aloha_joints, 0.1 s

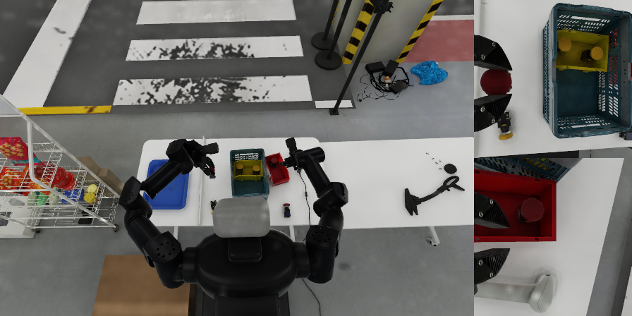R joints -54 -28 48 -54 -51 58 1, 613 -278 108, 40 11 -91, 25 -97 0, 29. L joints -69 42 -73 -89 8 42 -69, 518 147 251, 0 -34 -94, -100 -1 0, 33. Camera -107 9 1489, 49 0 -87, -4 -100 -2
[-1.197, 0.737, -1.269, -1.562, 0.144, 0.729, -1.206, 0.35, -0.935, -0.496, 0.835, -0.943, -0.888, 1.019, 0.018, 0.31]

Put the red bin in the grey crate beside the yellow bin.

[-1.197, 0.737, -1.269, -1.562, 0.144, 0.729, -1.206, 0.16, -0.935, -0.454, 0.865, -0.842, -0.849, 0.953, 0.061, 0.30]
